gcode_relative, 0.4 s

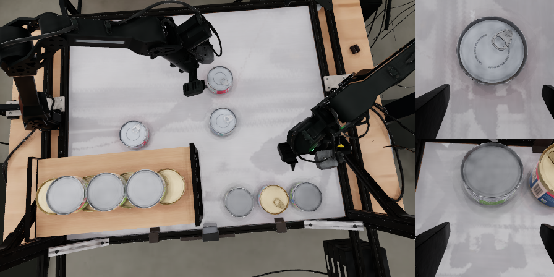R -202 -302 81, -57 -3 -82, -5 100 0, 80. L 97 -30 79, 0 -46 -89, -100 1 0, 78. Camera -231 -22 789, 18 -1 -98, -8 -100 -1

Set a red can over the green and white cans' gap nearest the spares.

T1 G91 G1 X0.0 Y0.0 Z0.0 A0.0 B0.0 C0.0 S79.8
T2 G91 G1 X0.4 Y-11.2 Z-24.9 A0.0 B0.0 C0.0 S78.7
